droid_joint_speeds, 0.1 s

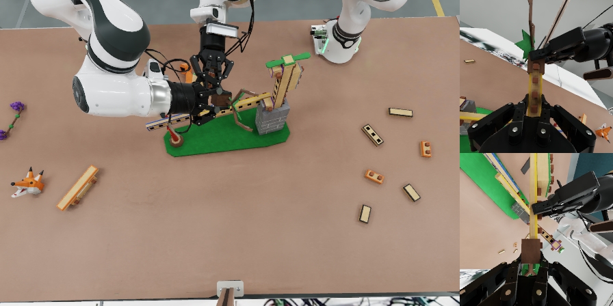R joints 18 16 16 -95 57 115 129, 477 13 400, -28 78 -56, -77 16 62, 36. L joints -36 12 -37 -115 86 116 -144, 400 -30 340, 91 -6 -42, 13 -91 41, 31. Camera 867 30 1046, -34 -1 -94, 2 100 -2

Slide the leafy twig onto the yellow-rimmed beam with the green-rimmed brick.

[-0.01, -0.03, 0.01, -0.06, 0.04, 0.04, -0.04, 1.00, 0.01, -0.01, 0.01, 0.01, 0.00, 0.02, 0.01, 1.00]
